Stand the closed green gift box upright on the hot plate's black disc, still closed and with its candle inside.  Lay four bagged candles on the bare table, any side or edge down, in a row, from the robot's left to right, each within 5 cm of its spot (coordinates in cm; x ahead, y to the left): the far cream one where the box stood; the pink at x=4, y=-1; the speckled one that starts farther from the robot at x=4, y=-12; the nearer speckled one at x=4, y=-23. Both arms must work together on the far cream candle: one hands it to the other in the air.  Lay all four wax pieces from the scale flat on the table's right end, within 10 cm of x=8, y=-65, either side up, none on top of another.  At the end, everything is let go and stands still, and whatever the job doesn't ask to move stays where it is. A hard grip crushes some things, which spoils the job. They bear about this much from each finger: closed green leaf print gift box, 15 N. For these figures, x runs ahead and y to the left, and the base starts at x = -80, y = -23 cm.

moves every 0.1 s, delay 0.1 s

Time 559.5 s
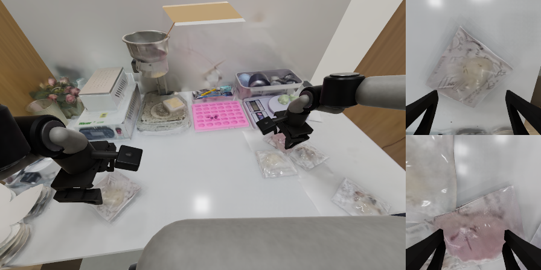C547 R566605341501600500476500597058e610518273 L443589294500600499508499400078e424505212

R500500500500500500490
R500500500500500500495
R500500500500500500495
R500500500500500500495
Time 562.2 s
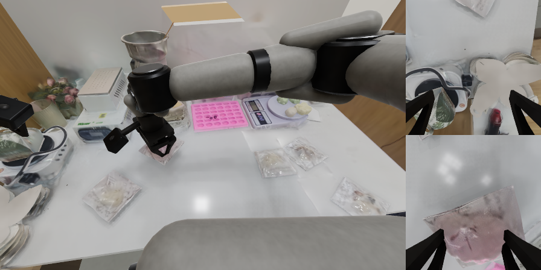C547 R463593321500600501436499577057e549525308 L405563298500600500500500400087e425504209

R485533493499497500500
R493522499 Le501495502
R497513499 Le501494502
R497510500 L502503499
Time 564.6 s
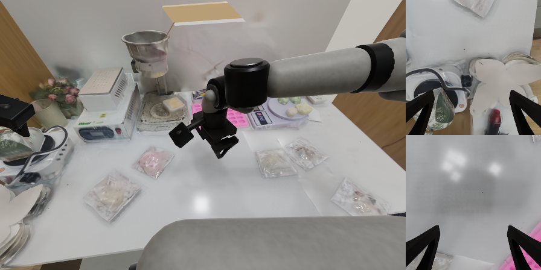C547 R513590325500600501450499587080e590517293 L405563298500600499499499400087e426502210

R573498505500509500500
R573498504500509500500
R573498504499510499500e527478445
R573499503499510499500e519479447
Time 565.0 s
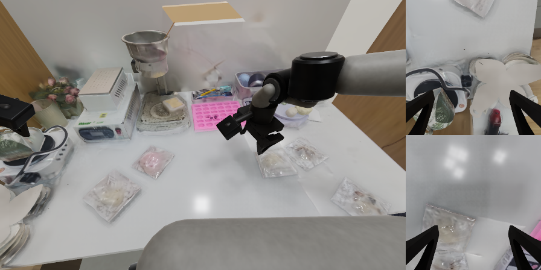C547 R540589326500600500459500591080e605511274 L405563298500600499499499400087e426502210

R572496506500510500500
R573495508501510500500
R573498505500510500500
R561508504500509500504
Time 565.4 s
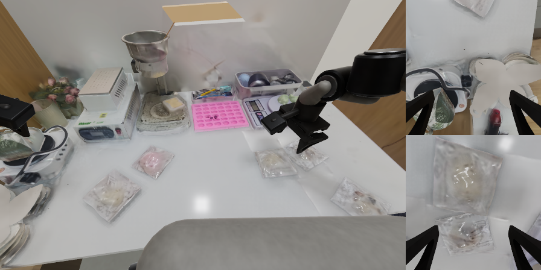C547 R568588329500600500469500595080e611507258 L405563298500600499499499400087e425502210

R550518503500508500500
R527523501500504500500
R512522499
R504514499
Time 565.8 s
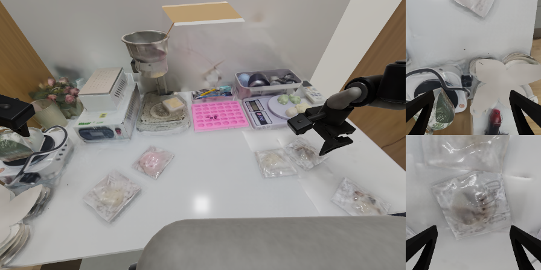C547 R581595330501600501476499597083e613507254 L405563298500600499499499400087e426502210

R501505499
hold
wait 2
R501509503
R501519504
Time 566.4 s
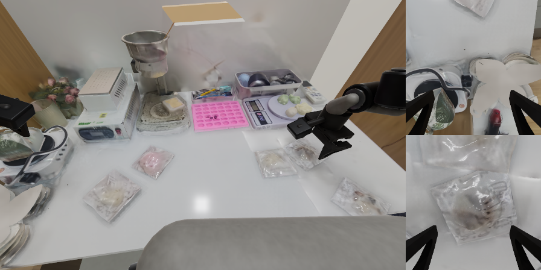C547 R581597331501600501476499597083e613508255 L405563298500600499499499400087e426502210

R501523500
R500521498
R500512500499500500495
R501505500499500500495
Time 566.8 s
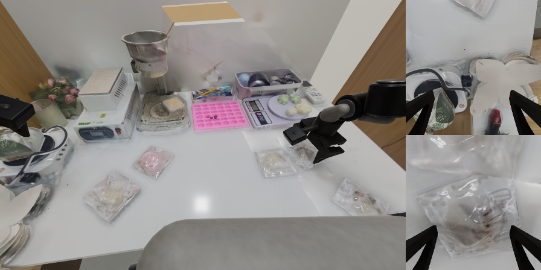C547 R581604331500600500475500597082e613510258 L405563298500600499499499400087e426502210

R501502499500501500490
R501501499500501500490
R501501499500501500490
R502501499499501500490
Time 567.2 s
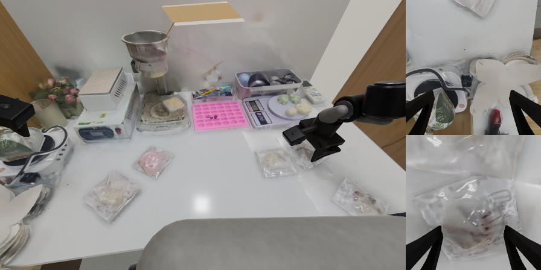C547 R581604331500600501475499597066e613511258 L405563298500600499499499400087e426502210

R501501499499500500490
R500501499499500500490
R500501499500501500490
R500501499500500500490
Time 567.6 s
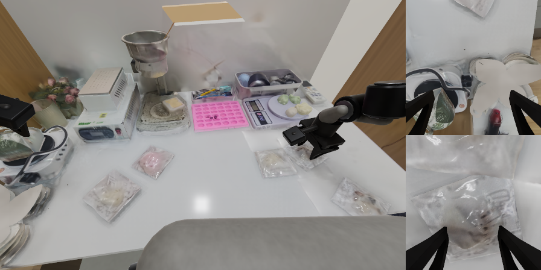C547 R581604331500600501476499597053e613511258 L405563298500600499499499400087e426502210

R500501498499500500490
R500501498499500500495
R500501499500500500495
R500501499500500500495
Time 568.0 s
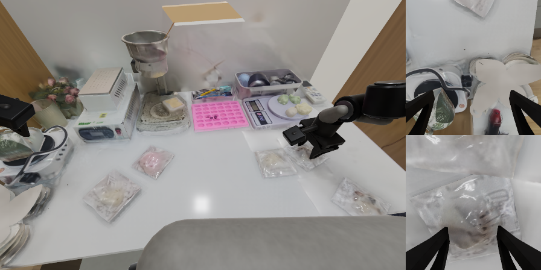C547 R581604331500600501476499597053e613511258 L405563298500600499499499400087e426502210

R500501499500500500505
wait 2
R500491499
R500481499
R492464500
R482451502501498500500
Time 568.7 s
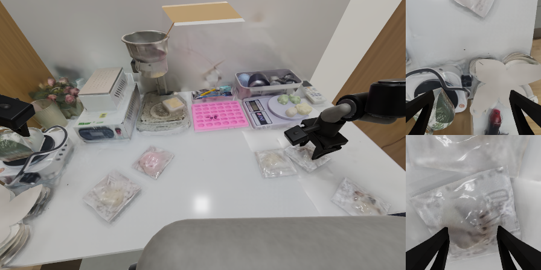C547 R581600329501600498476502597053e613509257 L405563298500600499499499400087e425502210

R457461503502495500500
R440480500502495500500
R425495494500492501500
R424498492500492501500
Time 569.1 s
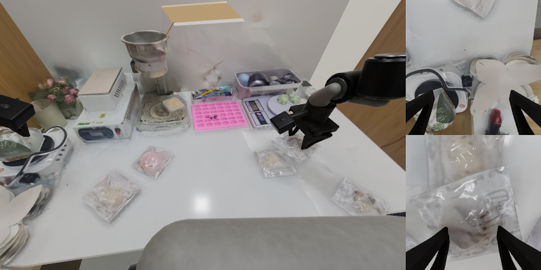C547 R560591328501600500470501596053e610508262 L405563298500600499499499400087e426502210

R426496495501492500500
R424497494501492500500
R423497494501491501500
R423497494501491501500e457505552
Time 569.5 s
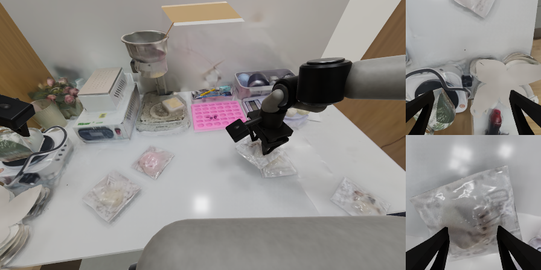C547 R533592324502600499462502593053e600512281 L405563298500600499499499400087e426502210

R423496495501492501500e450505550
R424496497503493501500
R423498494502492501500
R423499493501492501500
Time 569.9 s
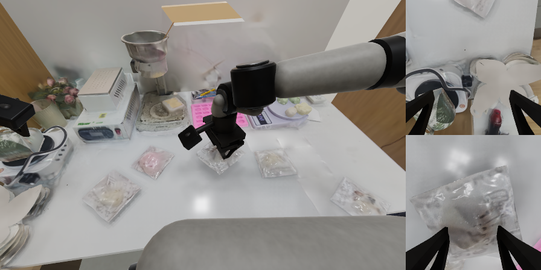C547 R504592322501600500454500589053e582516298 L405563298500600499499499400087e426502210

R441514493500494501500
R459527493500495501500
R481529498
R491521502
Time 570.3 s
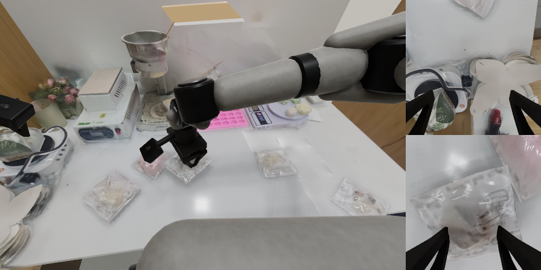C547 R488602318502600498448503585053e566523306 L405563298500600499499499400087e426502210

R495510504
R496506504
R497502503501500501524
R498500504501501501524
